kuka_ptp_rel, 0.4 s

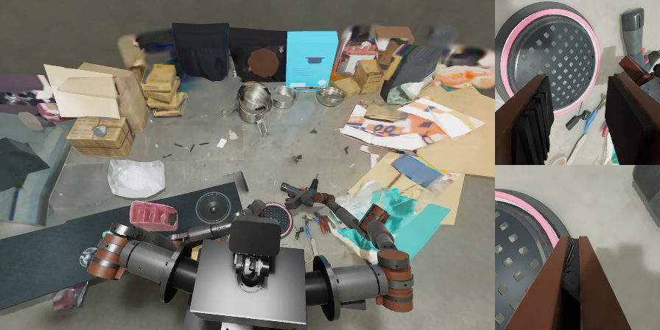R joints -53 69 37 -42 78 34 -39, 574 -200 90, 32 46 -83, 73 -68 -10, 0. L joints -100 -102 150 -84 18 68 -126, 423 -26 211, 46 -37 -81, 62 -51 59, 28. Camera -193 10 1540, 57 4 -82, 9 -100 2

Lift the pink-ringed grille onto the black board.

L: PTP_REL {A1 0.46, A2 -1.03, A3 0.13, A4 4.11, A5 1.44, A6 -3.20, A7 -1.38}
L: GRIP(26.8)
